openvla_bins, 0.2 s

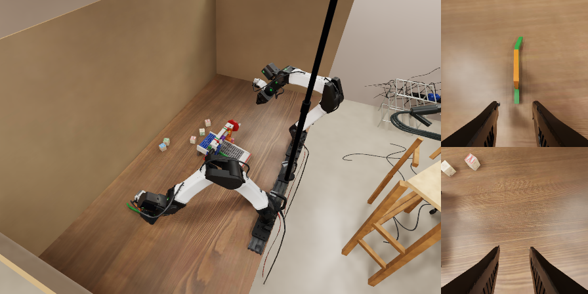R 219 -257 1427, -41 40 82, 58 -58 57, 34. L -327 285 1116, -64 28 72, 45 -62 64, 36. Camera 1046, 0 -70 -72

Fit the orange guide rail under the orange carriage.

128 128 128 128 128 128 96 128 128 128 127 128 128 104
